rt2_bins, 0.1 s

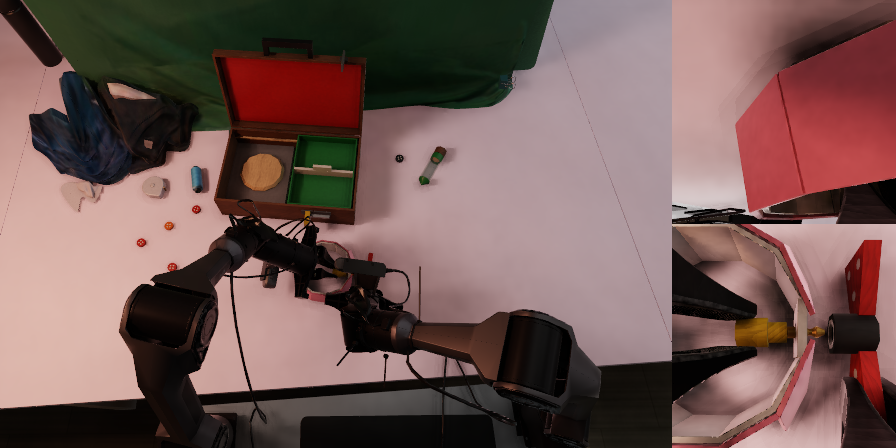R 241 -1 24, 47 -12 -88, -22 -97 1, 9. L 295 66 29, -6 -64 -77, 98 -20 9, 16. Camera -2 56 903, 42 -1 -91, -7 -100 -2

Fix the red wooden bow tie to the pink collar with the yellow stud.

0 129 130 128 128 128 128 255 128 128 128 128 128 128 255
